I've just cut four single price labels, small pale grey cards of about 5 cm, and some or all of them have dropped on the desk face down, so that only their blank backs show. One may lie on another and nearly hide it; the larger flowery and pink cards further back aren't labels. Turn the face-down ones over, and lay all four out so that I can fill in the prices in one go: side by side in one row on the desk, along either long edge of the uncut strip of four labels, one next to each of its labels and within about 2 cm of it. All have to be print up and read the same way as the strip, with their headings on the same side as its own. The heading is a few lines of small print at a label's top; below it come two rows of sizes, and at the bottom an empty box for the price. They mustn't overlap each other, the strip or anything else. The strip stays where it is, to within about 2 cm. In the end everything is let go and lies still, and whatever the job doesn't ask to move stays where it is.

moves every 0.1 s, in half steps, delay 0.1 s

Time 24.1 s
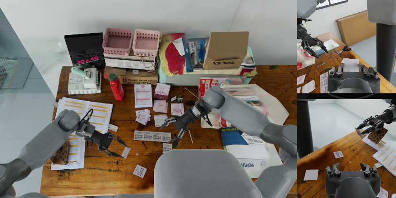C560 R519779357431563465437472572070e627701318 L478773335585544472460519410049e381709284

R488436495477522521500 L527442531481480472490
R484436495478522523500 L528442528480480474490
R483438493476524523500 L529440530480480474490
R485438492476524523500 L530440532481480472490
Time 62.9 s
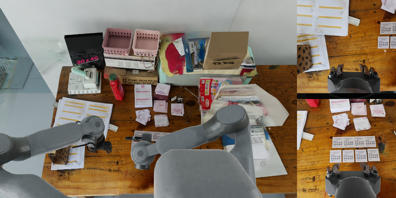C560 R499804349502594534600499497068e580701342 L450796343497600499600502495055e386674300

R496486497 Le510474511
R496484497e496478505 Le514470513
R496484497e494478505
R497484499
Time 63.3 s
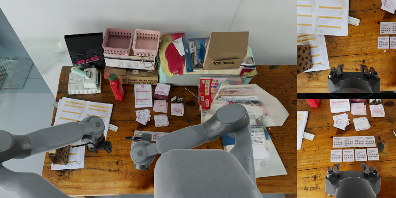C560 R499802349501594533600500496068e580699342 L450796343498600499600502495055e387671302

R499488498
R497492499 Le509480509
R497494499 Le509480509
R497496499
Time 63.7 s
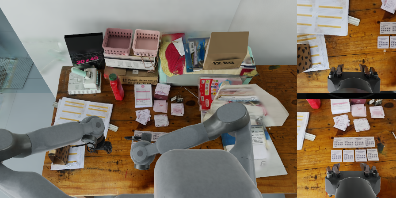C560 R499801349501594534600500497068e579698343 L450796343498600499600502495055e388670302

R497496499
R497496499
hold
hold
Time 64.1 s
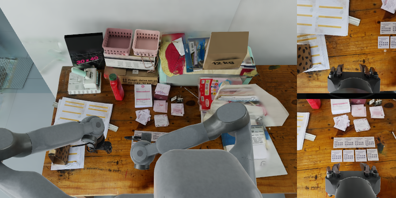C560 R499800349501594534600500497068e579698343 L450796343498600499600502495055e388669303

hold
hold
hold
hold
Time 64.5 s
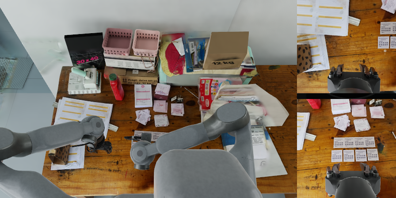C560 R498800349501594534600500497068e579697343 L450796343498600499600502495055e388669303

hold
hold
hold
hold
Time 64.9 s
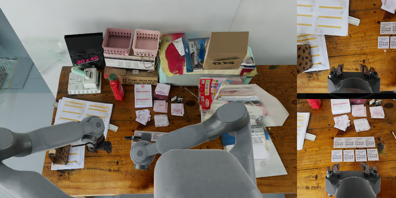C560 R498800349501594534600500497068e579697343 L450796343498600499600502495055e388669303

hold
hold
hold
hold
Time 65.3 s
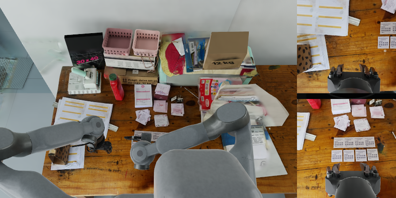C560 R498800349501594534600500497068e579697343 L450796343498600499600502495055e388669303

done
